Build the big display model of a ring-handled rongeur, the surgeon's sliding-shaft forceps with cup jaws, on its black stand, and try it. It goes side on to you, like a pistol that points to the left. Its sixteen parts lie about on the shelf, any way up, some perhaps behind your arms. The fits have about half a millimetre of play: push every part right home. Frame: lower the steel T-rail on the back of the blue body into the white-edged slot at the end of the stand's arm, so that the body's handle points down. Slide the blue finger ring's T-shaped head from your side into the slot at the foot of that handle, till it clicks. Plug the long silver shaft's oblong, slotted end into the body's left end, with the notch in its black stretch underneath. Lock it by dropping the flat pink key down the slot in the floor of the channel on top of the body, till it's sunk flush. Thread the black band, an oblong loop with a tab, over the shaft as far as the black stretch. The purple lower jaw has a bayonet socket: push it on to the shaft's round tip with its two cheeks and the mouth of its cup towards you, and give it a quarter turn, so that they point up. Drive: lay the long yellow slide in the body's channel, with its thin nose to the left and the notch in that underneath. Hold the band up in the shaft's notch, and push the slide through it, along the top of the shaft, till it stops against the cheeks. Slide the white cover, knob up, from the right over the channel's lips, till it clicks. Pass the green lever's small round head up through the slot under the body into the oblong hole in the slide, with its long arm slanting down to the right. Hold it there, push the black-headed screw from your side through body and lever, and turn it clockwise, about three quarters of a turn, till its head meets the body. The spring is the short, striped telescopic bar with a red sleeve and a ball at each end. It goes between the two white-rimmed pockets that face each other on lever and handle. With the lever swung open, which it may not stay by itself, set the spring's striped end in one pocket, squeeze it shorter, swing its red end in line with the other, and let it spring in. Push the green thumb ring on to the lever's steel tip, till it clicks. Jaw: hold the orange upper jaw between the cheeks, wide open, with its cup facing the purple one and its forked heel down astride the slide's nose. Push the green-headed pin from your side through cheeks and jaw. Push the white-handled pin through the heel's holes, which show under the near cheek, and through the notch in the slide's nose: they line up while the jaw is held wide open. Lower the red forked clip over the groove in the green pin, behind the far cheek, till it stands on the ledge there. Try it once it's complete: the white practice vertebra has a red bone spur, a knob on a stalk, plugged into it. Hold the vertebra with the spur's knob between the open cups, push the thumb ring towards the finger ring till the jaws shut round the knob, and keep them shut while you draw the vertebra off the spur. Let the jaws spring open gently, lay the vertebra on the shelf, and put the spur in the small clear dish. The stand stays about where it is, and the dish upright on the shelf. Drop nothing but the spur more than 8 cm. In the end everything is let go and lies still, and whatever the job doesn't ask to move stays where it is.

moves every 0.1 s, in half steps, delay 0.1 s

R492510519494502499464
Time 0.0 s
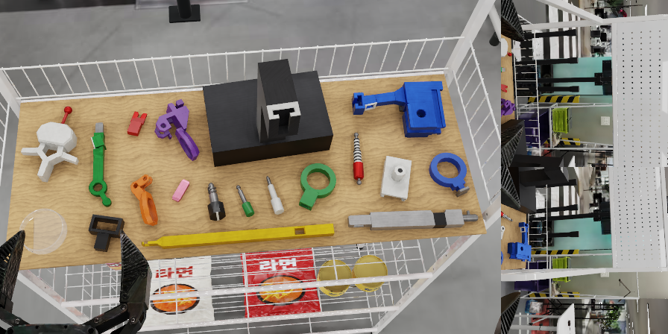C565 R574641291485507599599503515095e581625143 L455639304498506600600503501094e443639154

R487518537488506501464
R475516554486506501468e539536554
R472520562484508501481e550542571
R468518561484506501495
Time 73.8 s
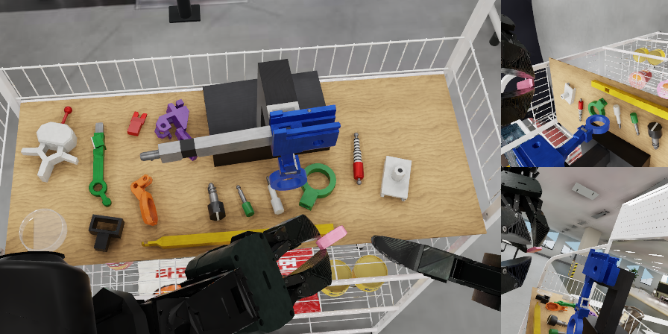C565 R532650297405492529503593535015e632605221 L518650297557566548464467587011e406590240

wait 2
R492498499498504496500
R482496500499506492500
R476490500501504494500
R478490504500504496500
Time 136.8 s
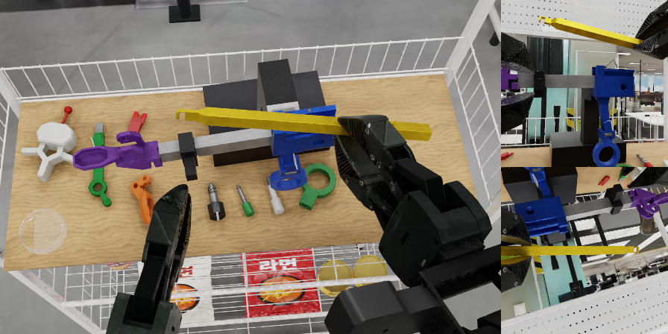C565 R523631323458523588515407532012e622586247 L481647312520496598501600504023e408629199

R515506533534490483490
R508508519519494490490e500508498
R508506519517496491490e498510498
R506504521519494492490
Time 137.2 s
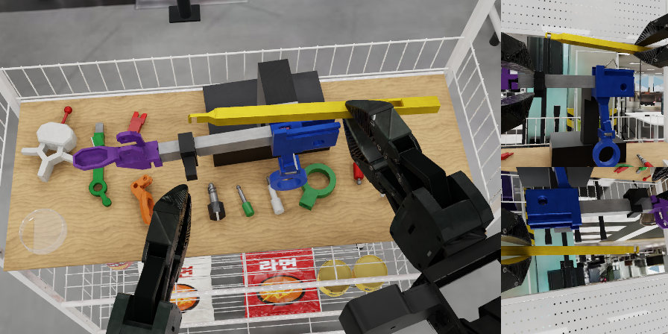C565 R525631328455510589505401514012e622586247 L481647312520496598501600503023e408629199

R510508523519496492490
R505504512512498495490
R501508506506498497490
R500512502
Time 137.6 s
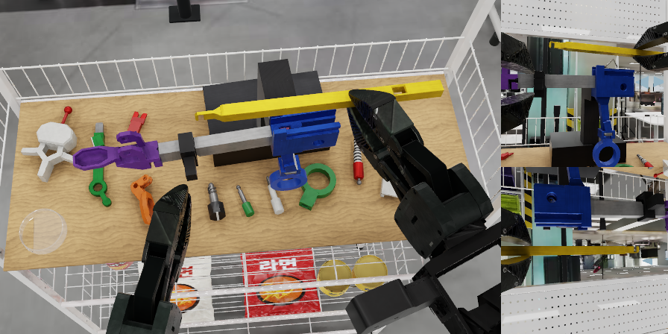C565 R526632332453503588501400504012e621587248 L481647312520496598501600503023e408629199

R500514504504498498490
R498514504506498499490
R500516504
R500510502
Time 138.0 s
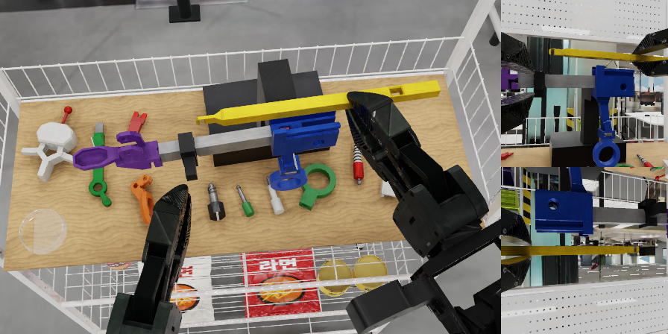C565 R526634332452501588500400500012e620588248 L481647312520496598501600503023e408629199

hold
hold
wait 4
R502506496498498498490
R502512496496498498490
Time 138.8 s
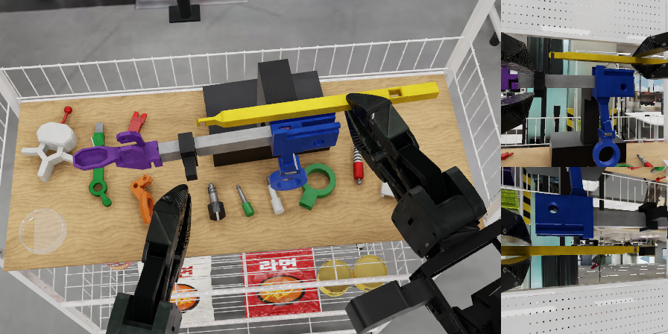C565 R526636332452500588499400500012e620588248 L481647312520496598501600503023e408629199

R506512499496498498490
R504504500
R506500503
R504498502
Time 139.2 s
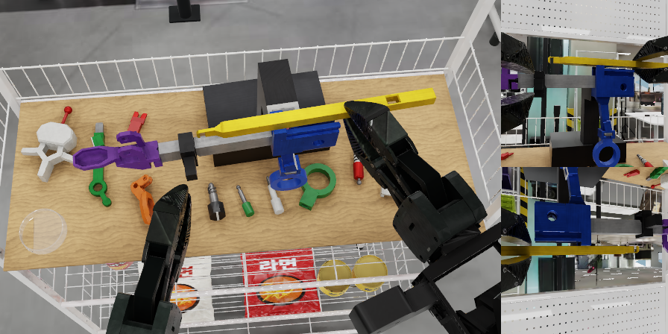C565 R526637331450503587498400502012e620588248 L481647312520496598501600503023e408629199

R504498502
R504498502
R504498502
hold
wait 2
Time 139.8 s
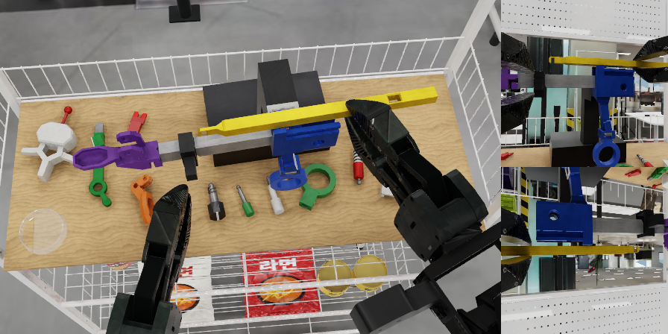C565 R526637332450503587498400502012e620588248 L481647312520496598501600503023e408629199

hold
R500500500498502502490
R502500502
hold
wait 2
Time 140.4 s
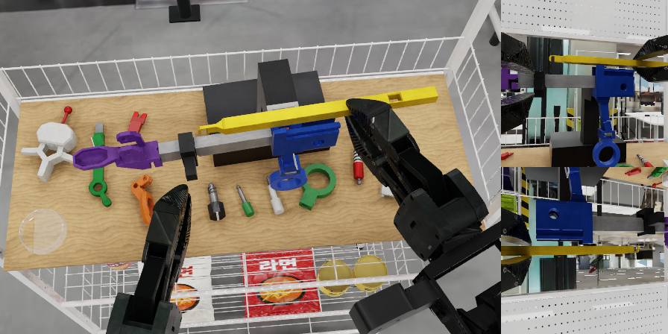C565 R526637332451503587499400503012e620588248 L481647312520496598501600503023e408629199

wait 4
R500506500
R500512500
R498510498502500500490
R496510498
R496514498
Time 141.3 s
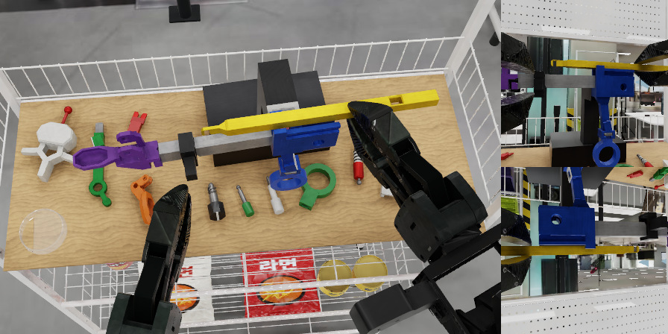C565 R527639332452503587499400503012e620589248 L481647312520496598501600503023e408629199

R496508500
R496504500
hold
hold
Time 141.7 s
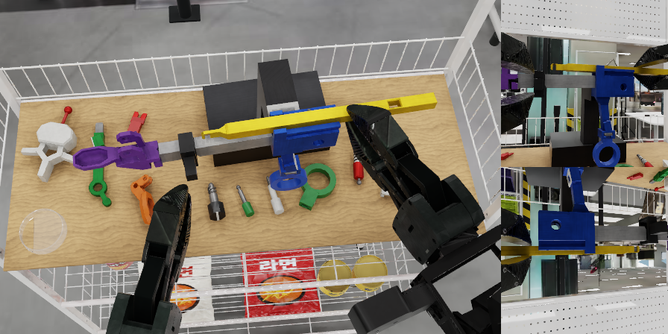C565 R527640332452503587499400502012e619590248 L481647312520496598501600503023e408629199

hold
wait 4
R500506500
R500512500
R500514500
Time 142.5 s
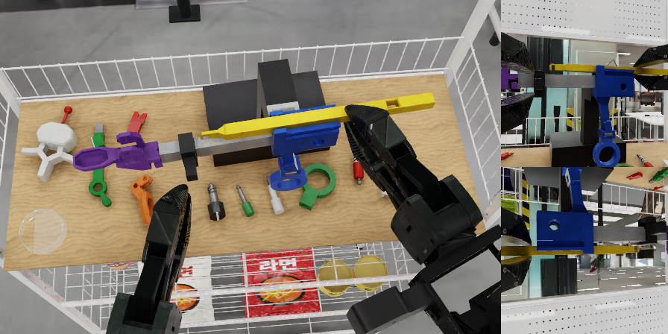C565 R526641332451502587499400502012e619590248 L481647312520496598501600503023e408629199

R502510500500500500514
R502506500498500500510
R502506498498502500508
R500504498
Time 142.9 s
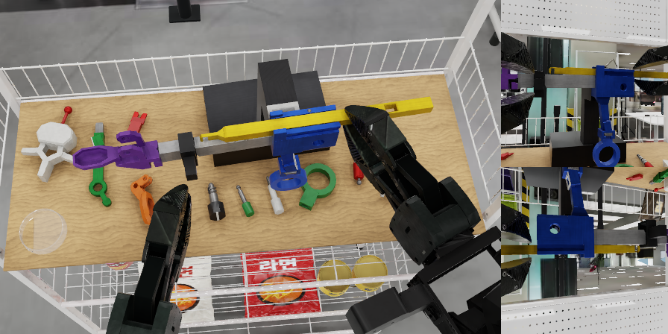C565 R527642332451502587499400501019e619591248 L481647312520496598501600503023e408629199

hold
hold
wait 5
R515500485500496500500
R531498471500492500500
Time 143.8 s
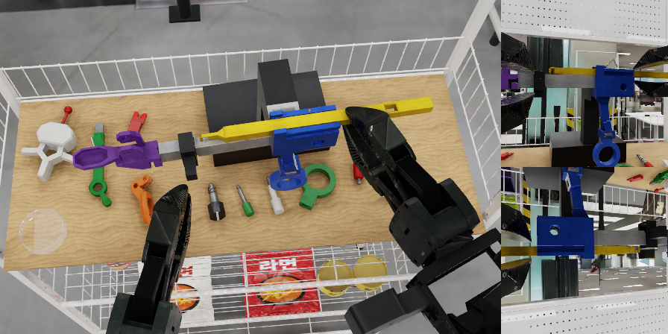C565 R527642332451502587500400502020e620590247 L481647312520496598501600503023e408629199

R559500471498486500500
R568498476498478502500
R575498487500480502500
R568502506502482500500
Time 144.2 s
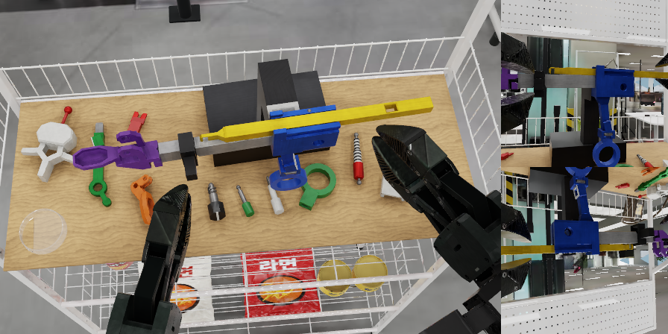C565 R534641326442502581501400503020e628585240 L481647312520496598501600503023e408629199

R553502519504482498500
R550500525506486497500
R540500520506490497500
R533500515504492498500
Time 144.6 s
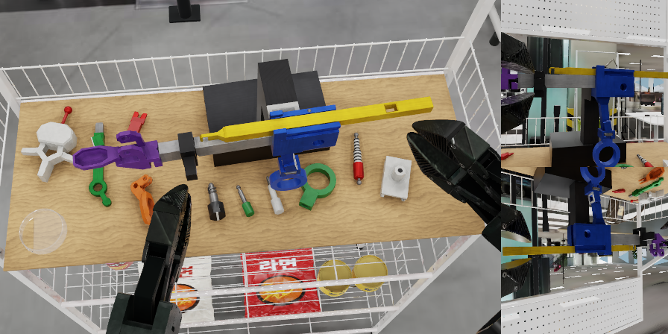C565 R545642327431501572501400501020e632582235 L481647312520496598501600503023e408629199

R525500514504494498500e502506496
R519500512504494498500e500506498
R519500512502494498500
R517500512
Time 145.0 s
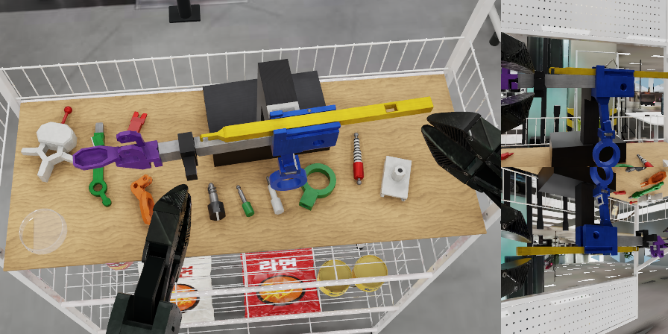C565 R549642329427500568500400500020e632582235 L481647312520496598501600503023e408629199

R513498513504496498500
R513498509504494498500
R511498507
R508498505
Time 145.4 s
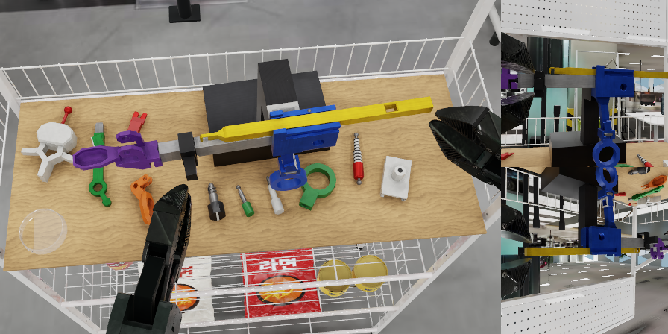C565 R551642331425499566499400498020e631582236 L481647312520496598501600503023e408629199

hold
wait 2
R493498505 L503500510
R489500509 L504500520502500500500
R489498513 L504498524
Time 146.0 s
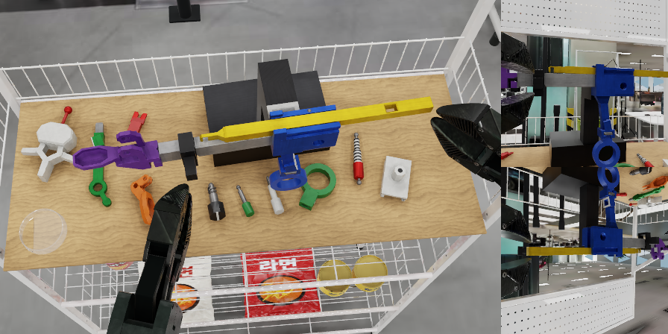C565 R551642332424499565499400498020e631582237 L481648313520496598501600503023e408629200

R493498511502500500500 L502496520
R493498509 L503496516
R493500509 L505498516
R495500510 L505498516
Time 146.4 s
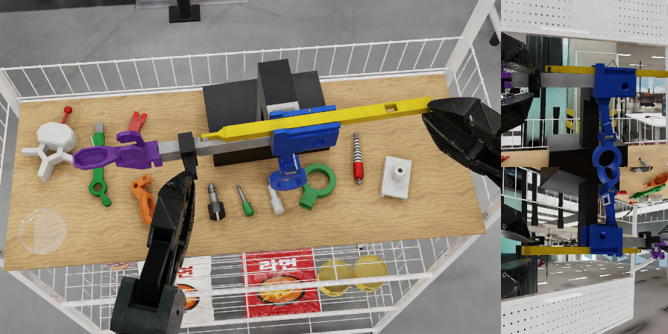C565 R549642334424499565499400497020e629583239 L482648316520496598501600504023e410629202

R495500510 L502498518
R495500508 L501498514
R498500504500502500480 L501498508502500500476
R502502502500502500480 L502498502502500500476
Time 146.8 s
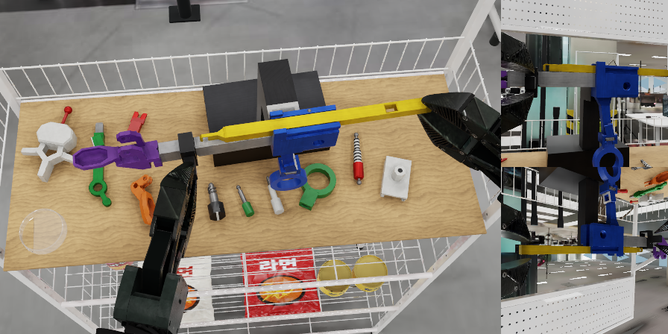C565 R547641335424498565499400496017e629583240 L482648319520495598501600504020e411630203

R500502500500500502486 L500498502502500500483
R502502500500500502489 L500498502500500500485
R502500500500500500489 L500498502500500500485
R500500500500500500489 L500498500500500500485
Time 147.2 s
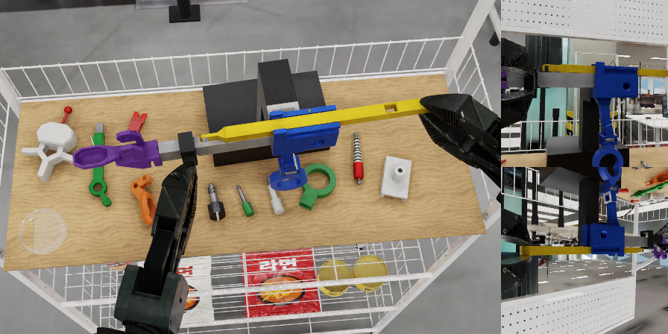C565 R547642335424498565500400496012e628583240 L482648319520495598501600505015e411630204

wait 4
L502490500498498500490
L502480498
L502476498
L502480498
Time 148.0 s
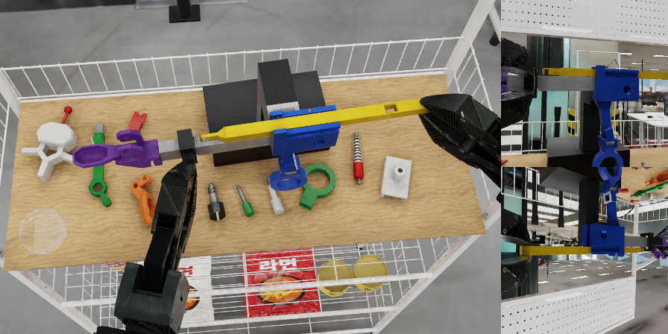C565 R547642335424498565500400496012e628583240 L482646319519496598501600504015e411630204

L500488500
L500494500
hold
hold
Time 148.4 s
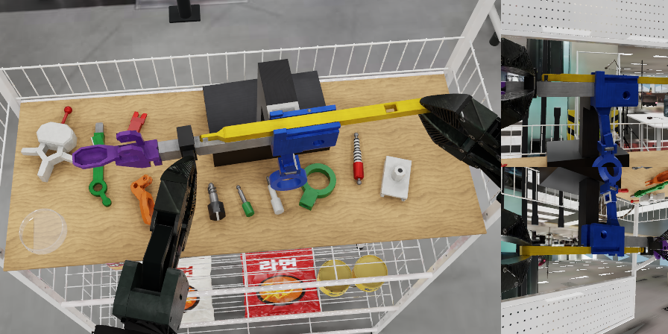C565 R547642335424498565500400496012e628583240 L483644319519496598501600504015e410629204

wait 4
R498498500498500500490
R496498500
R496498498496500498490
R496496498
R484498497
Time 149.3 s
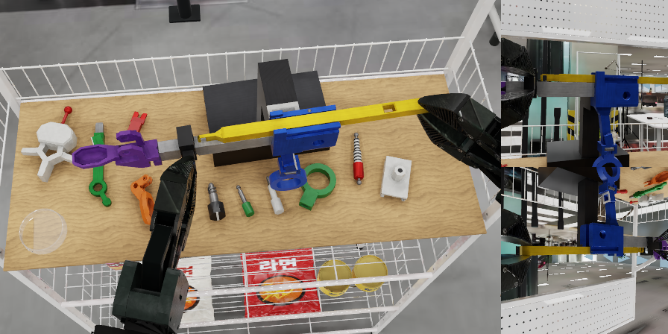C565 R547642335424499565499400498012e629583240 L482644319519496598501600504015e410629204

R472500496
R466500493
R468500493
R474500496
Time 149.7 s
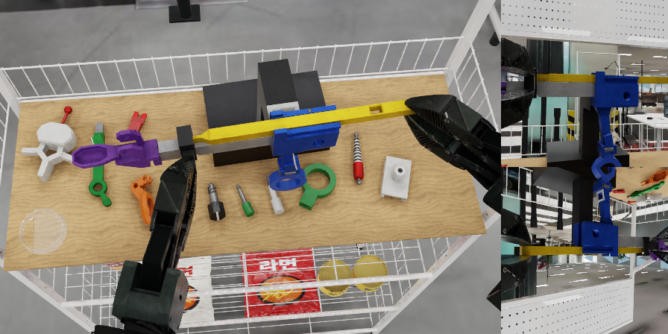C565 R542641335425500566498400498012e628583241 L482644319519496598501600504015e410629204

R482500496
R486500497
R484500497
R480500496
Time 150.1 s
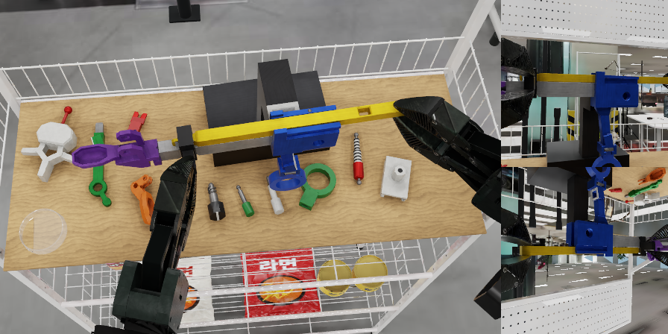C565 R539641334425500566498400498012e627583241 L483644319519496598501600504015e410629204

R480500496
R482500496
R490500497
R494500497
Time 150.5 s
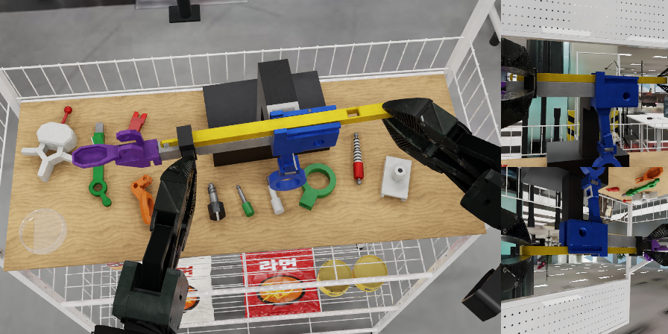C565 R537641334424500566498400498012e627584242 L483644319519496598501600504015e410629204

hold
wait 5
R484500497
R472500496
R466500493
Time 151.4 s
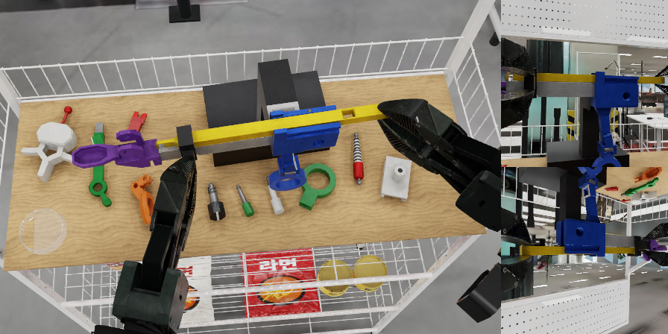C565 R535641333425500566498400498012e626584243 L482644319519496598501600504015e410629204

R468500493
R474500496
R480500496
R482500496
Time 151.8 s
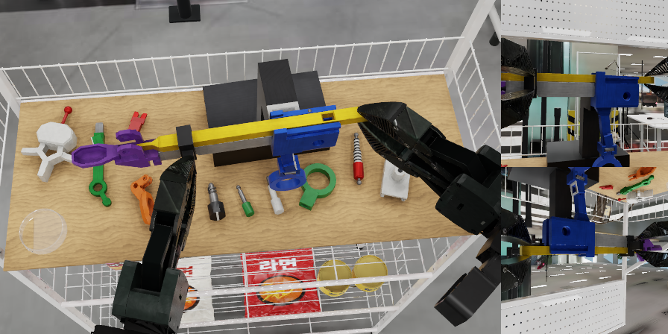C565 R529642332425500566498400498012e625585244 L482644319519496598501600504015e410629204

R484500497
R484500497
R490500497
R490502497
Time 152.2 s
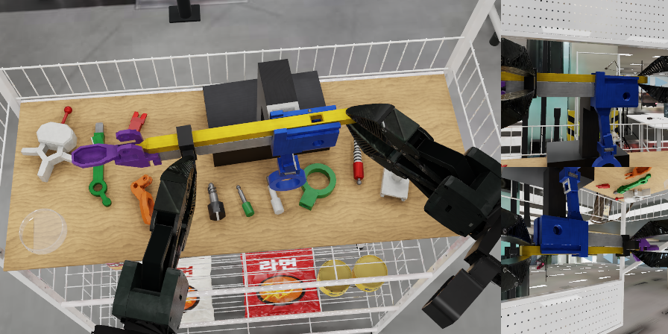C565 R526641332425500566498400498012e624585245 L482644319519496598501600504015e410629204

R488502497
R490500497
R494500497
R494500497
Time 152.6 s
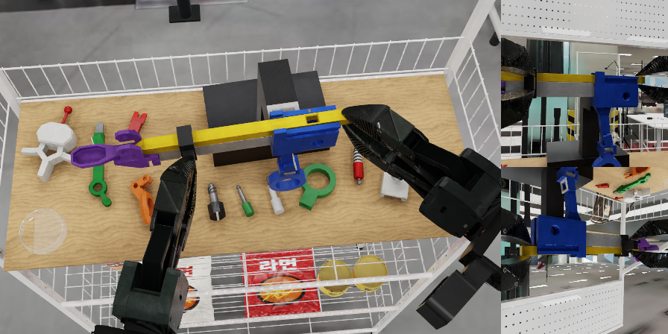C565 R525642332425500566498400498012e623585246 L483644319519496598501600504015e410629204

R494500497
R494500497
R494500497
R496500498
R496500498
R496500498
R496500498
R496500498
R496500498
R496500498
hold
R498502500 L500498500
R498502500500500500514 L500498500500500500514
R498500498500500500510 L500498500500500500510
R498500498500500500508 L500500500500500500508
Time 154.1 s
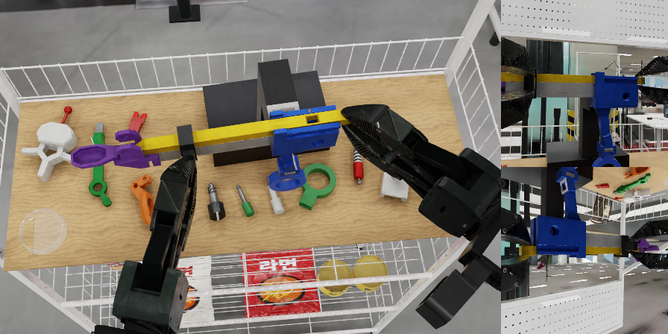C565 R525642332424500566499400498016e623585246 L483643319519495598501600504019e410629204

R508502503 L498504500
R508502503 L498504500
R508502503 L498504500
R508500503 L500504500
R506500503
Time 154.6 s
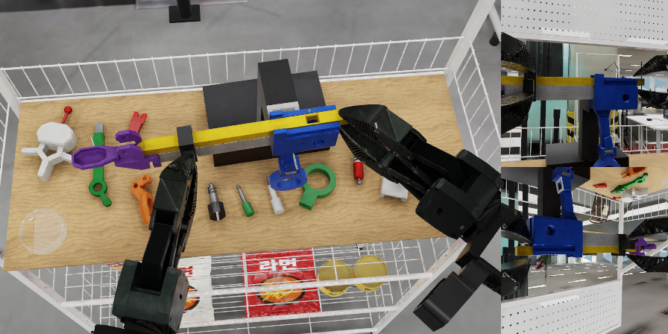C565 R524642331424500565499400499020e623585246 L483643319519495598501600505024e410629204

hold
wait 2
R517502487 L497502484
R535502473 L495502469
R538514475484506499500 L495504461
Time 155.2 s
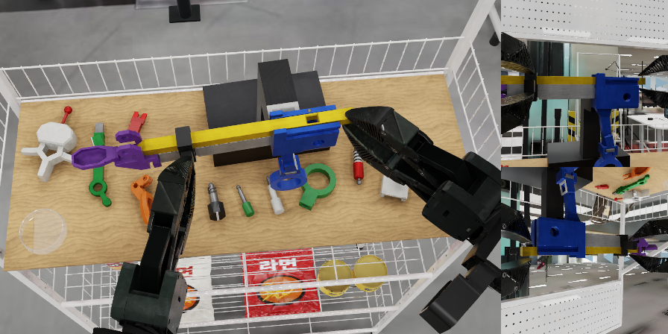C565 R527642330425500566498400498020e624585244 L482643317519496598501600504024e410629204

R531522485472512500500 L495502461
R520522496468514499500 L498500476
R516528501466514497500 L501500490
R514524505466514497500
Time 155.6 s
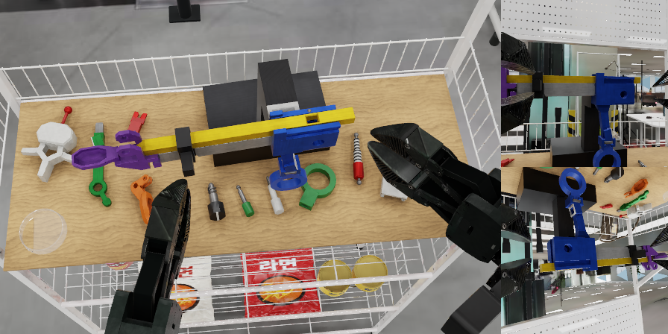C565 R534648328431515571497402518020e629583239 L481644312519496598501600504024e408628200

R516522505466516499500
R516522505466516499500
R514524505466514497500
R513522507468514497500e502500496
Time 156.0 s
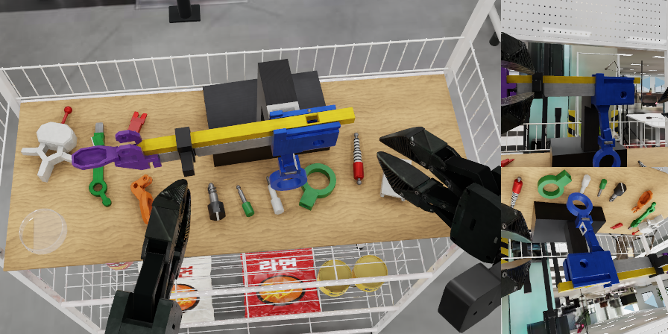C565 R539656329440536572498410544020e631581238 L481644312519496598501600504024e408628200

R513522509468516497500e500502500
R516526505466516499500
R512524505466514499500
R511524509466514497500
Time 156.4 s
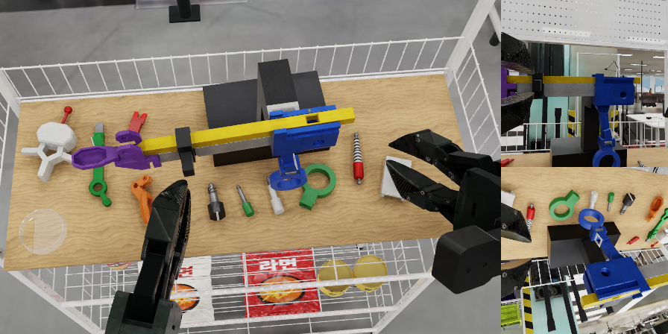C565 R543662329449555566502424565020e630580239 L481644312519496598501600504024e408628200

R513522511468516497500
R513522509468516497500
R513524509466514497500
R513522511468514497500
